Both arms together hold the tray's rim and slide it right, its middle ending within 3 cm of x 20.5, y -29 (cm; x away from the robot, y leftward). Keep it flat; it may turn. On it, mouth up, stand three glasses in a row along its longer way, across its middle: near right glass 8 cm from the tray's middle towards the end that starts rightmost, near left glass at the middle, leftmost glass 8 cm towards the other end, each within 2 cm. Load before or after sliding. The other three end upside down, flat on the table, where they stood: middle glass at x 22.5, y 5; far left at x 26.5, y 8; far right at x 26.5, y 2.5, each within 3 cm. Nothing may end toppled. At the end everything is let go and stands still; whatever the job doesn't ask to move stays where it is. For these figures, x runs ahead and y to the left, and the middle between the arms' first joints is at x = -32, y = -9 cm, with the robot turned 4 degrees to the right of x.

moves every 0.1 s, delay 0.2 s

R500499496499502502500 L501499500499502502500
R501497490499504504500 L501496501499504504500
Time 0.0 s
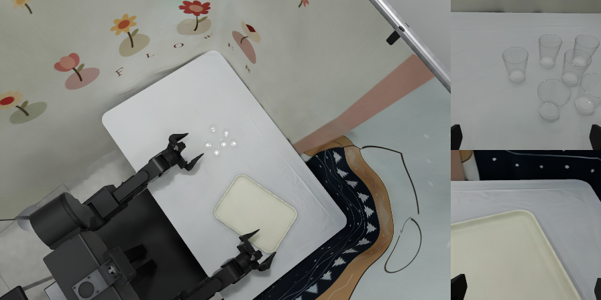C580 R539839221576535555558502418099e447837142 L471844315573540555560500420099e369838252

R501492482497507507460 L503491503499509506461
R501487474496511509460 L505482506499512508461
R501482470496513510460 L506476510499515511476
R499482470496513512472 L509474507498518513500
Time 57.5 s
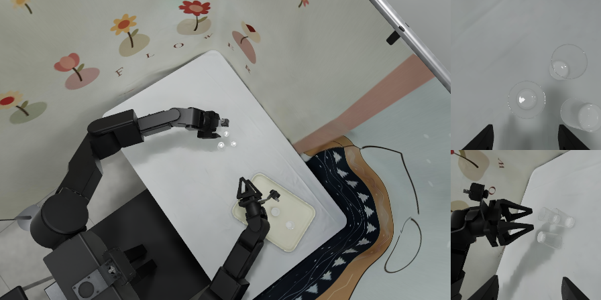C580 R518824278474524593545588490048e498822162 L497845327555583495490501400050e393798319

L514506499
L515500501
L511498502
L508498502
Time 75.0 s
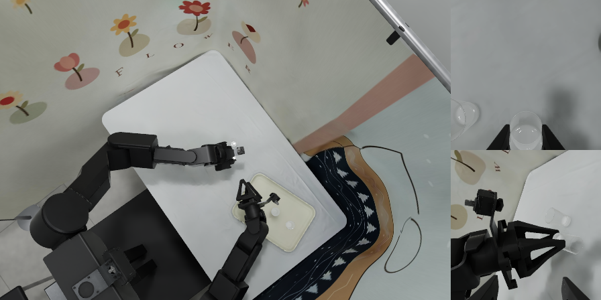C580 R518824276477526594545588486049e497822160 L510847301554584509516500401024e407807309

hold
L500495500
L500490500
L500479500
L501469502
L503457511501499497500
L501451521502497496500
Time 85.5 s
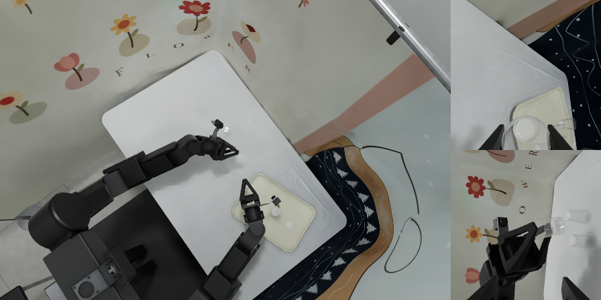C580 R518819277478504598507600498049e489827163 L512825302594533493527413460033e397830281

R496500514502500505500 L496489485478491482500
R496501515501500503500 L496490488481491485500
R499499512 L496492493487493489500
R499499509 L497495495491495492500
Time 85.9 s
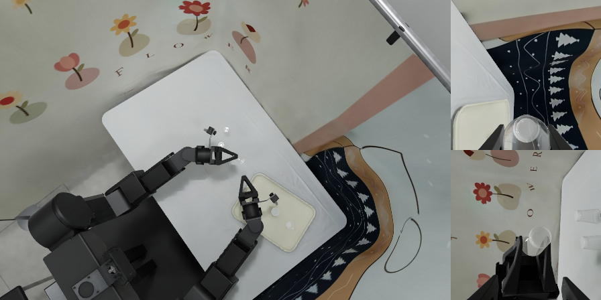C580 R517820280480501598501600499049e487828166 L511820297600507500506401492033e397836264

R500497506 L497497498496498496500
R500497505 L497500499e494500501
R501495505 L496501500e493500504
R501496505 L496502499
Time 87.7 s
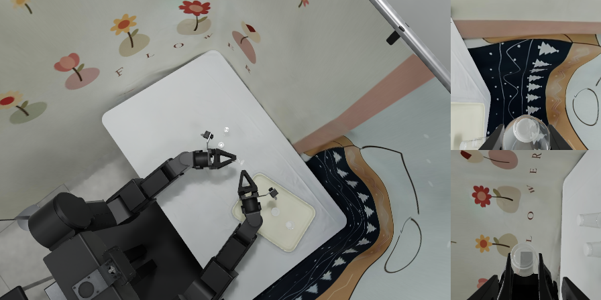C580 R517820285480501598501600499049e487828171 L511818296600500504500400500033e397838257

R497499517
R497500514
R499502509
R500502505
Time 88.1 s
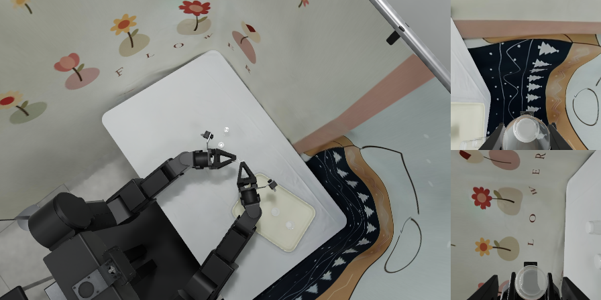C580 R515818293480501598501600499049e488826177 L511818296600500504500400500033e397838257

R501501502
hold
R501499500500500500495
R501499500500500500495
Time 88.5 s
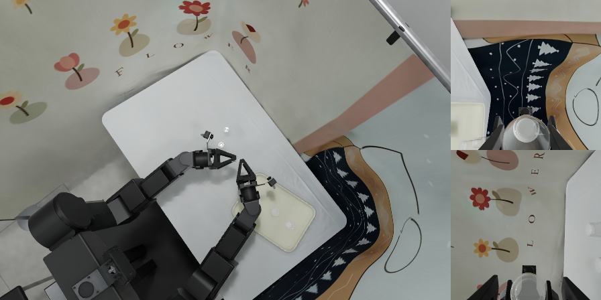C580 R515819294480501598500600499049e488826179 L511818296600500504500400500033e397838257

R501499500500500500490
R500499500500500500490
R500500500500500500490
R500500500500500500490
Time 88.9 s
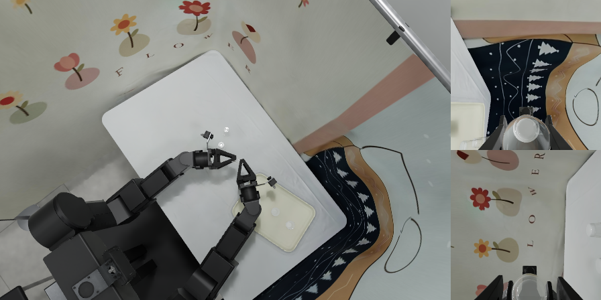C580 R515819294480501598500600499038e488826179 L511818296600500504500400500033e397838257

R500500500500500500490
R500500500500500500490
R500500500500500500490
R500500500500500500495
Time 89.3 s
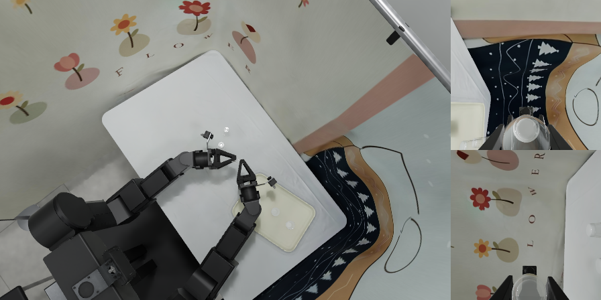C580 R515819294480501598500600499026e488826179 L511818296600500504500400500033e397838257

R500500500500500500495
R500500500500500500495
R500500500500500500505
hold
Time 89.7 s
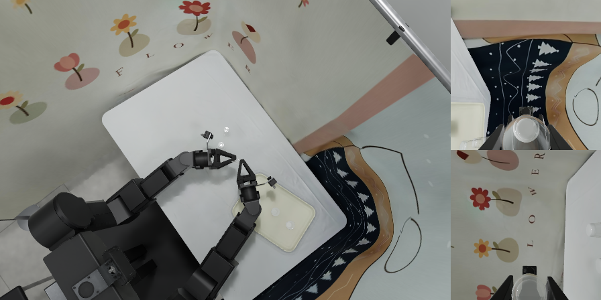C580 R515819294480501598500600499025e488826179 L511818296600500504500400500033e397838257

hold
L500500500
L499500500
L497501500500500500528
L494500500500500500528e490500508
R500501502499499496500 L487501502501500501518e482500511
R499502504498498492500 L481502503504500503500
R499504509496496485500 L477502507510501506500
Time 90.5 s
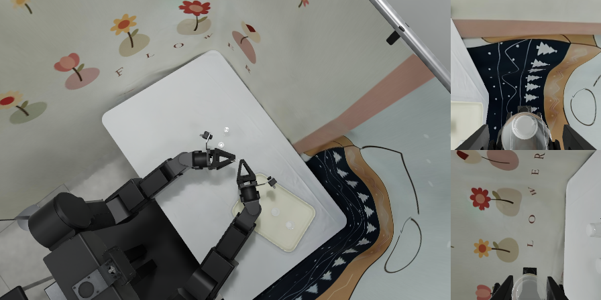C580 R515819295480502598502600498025e489825180 L508818296600500504500400499059e394837260

R499506512494494478500 L477501511515502509500
R500509514491493472500 L479501521523503513500
R500511515490492468500 L483501524529504516500
R498511516490491468500 L487501525530505517500
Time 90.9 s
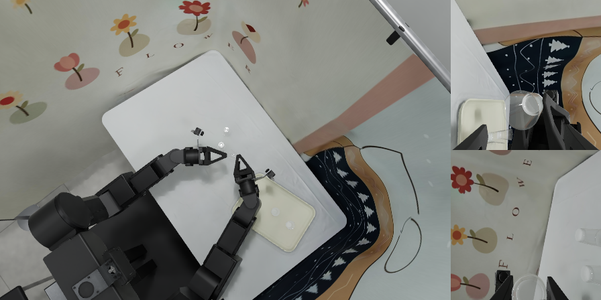C580 R513821300475517595533594492025e495820183 L499821301599513503513403478059e384835269

R499512516490492468500 L490496526531505517500
R499512516490492467500 L491492528532505516500
R499512515490492467500 L491493526532505516500
R498510516490492468500 L490497527531505517500
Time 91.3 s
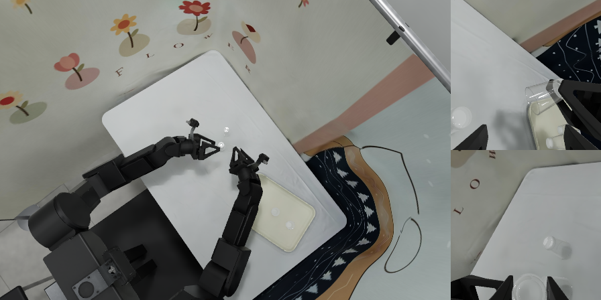C580 R511825308478542588575565488025e504809190 L492825311592538509535429438059e376827288

R496510518490491468500 L491497525530505517500
R493510519491491471500 L492496527529504516500e499474530
R492512519492492474500 L493496524527505515500
R495521512494494480500 L496496518519503511500
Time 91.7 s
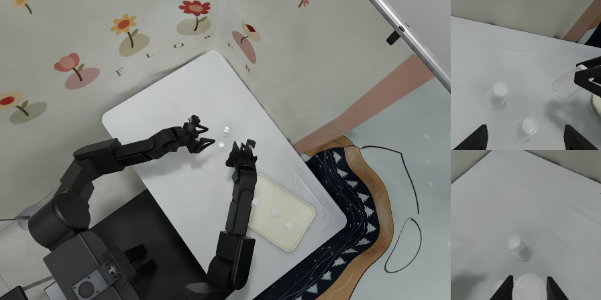C580 R512829314493562578597522491025e509800198 L486827322580554524544474414059e373816302

R497530507495496487500 L497497515514502508500
R500536501496499494500 L501496511509501504500
R501537499497500498500 L502497507504500501500
R500532498 L503495507
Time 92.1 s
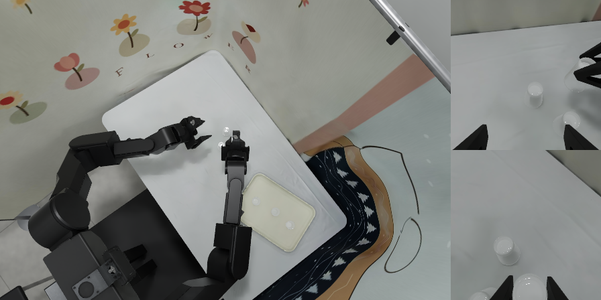C580 R510837319502566575600500497025e508795205 L484827326575558533541498409059e372810308

R500528497 L502496506
R498521497 L502496506
R496517496 L502496506
R495512497 L502496505
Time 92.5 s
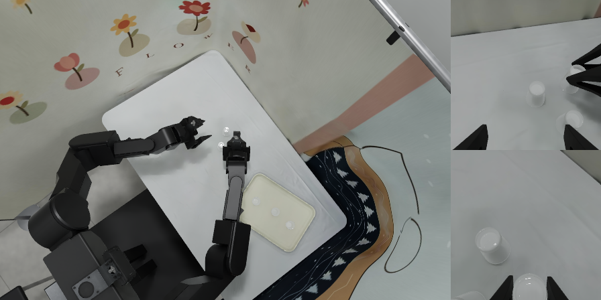C580 R512844319503567574600498497025e507795208 L484827326575558533541499409059e372810309

R495509498 L502497503
R494508498 L501499502
R494507497
R494507497
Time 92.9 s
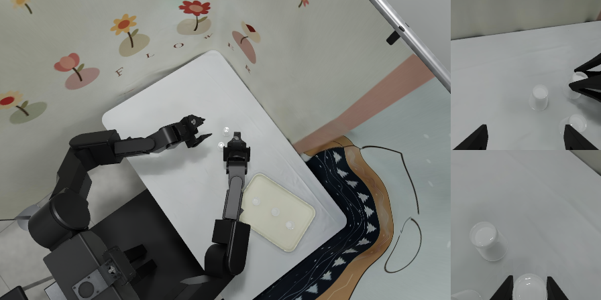C580 R512845319503567574600498497025e506795208 L485826327575557534542500409059e372809309

R494507497
R496506498
R498502499
hold
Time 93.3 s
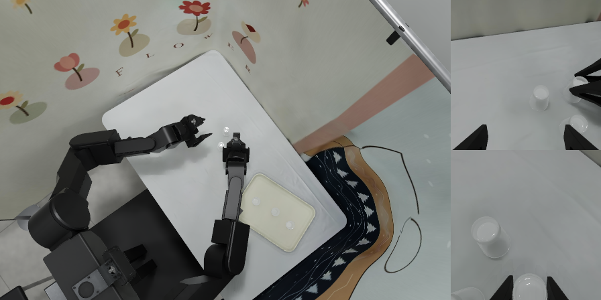C580 R511847319503568574600499497025e506796208 L485826327575557534542500409059e372809309

hold
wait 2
R500497499501500500519
R500493498501500500519
R500484495500500500512
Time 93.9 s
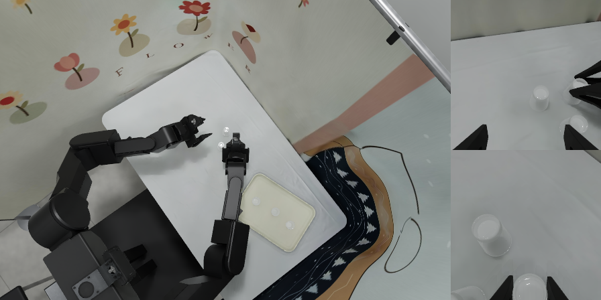C580 R511847319502567574600499497031e506796207 L485826327575557534542500409059e372809309

R503478490
R505469482
R503463476
R499464472503499501500
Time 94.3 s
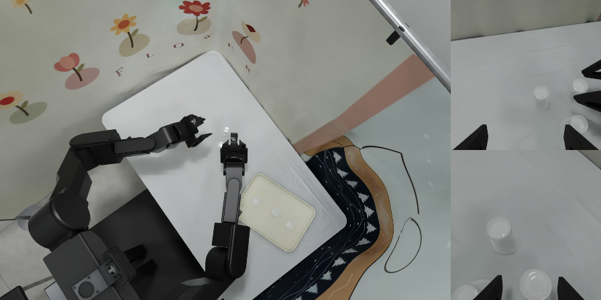C580 R510840315503569572600498497042e508797203 L485826327575557534542500409059e372809309

R497468472503499501500
R497478477
R498484483
R499492491
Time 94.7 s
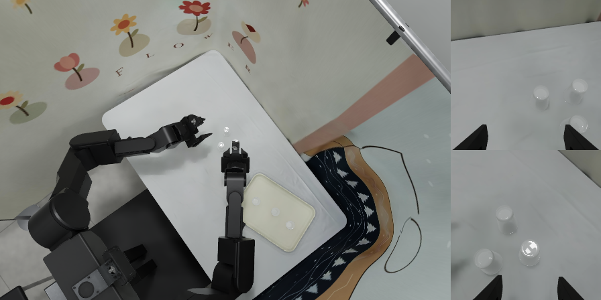C580 R510830306503568573600498497042e513798193 L485826327575557534542500409059e372809309

R500497496
R502500498
R502500498
R503500498
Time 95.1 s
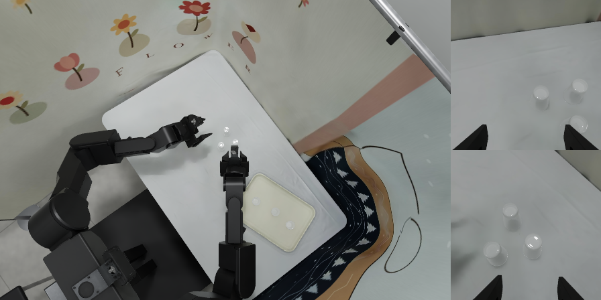C580 R509828303503567574600498498042e514798190 L485826327575557534542500409059e372809309

R502500499
hold
hold
hold
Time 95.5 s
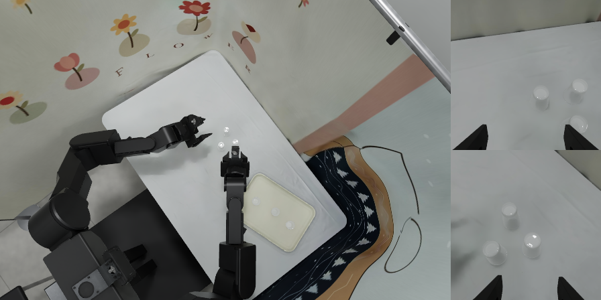C580 R510828303502567574600499498042e514798189 L485826327575557534542500409059e372809309

hold
hold
hold
hold
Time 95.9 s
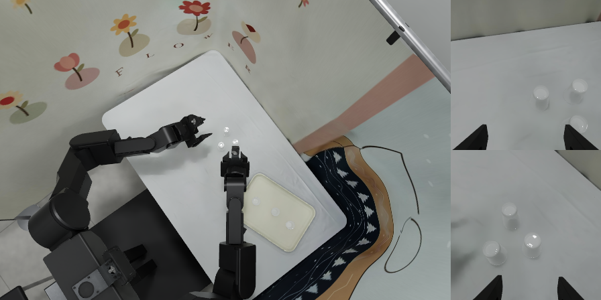C580 R510828303502567574600499498042e514798189 L485826327575557534542500409059e372809309

hold
hold
hold
hold
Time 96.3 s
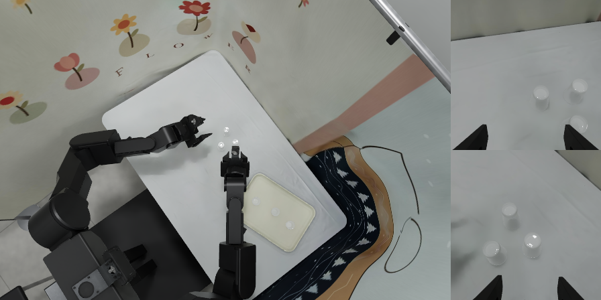C580 R510828303502567574600499498042e514798189 L485826327575557534542500409059e372809309

hold
hold
hold
hold
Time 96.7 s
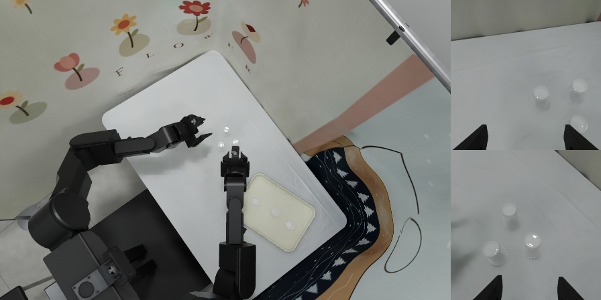C580 R510828303502567574600499498042e514798189 L485826327575557534542500409059e372809309

done
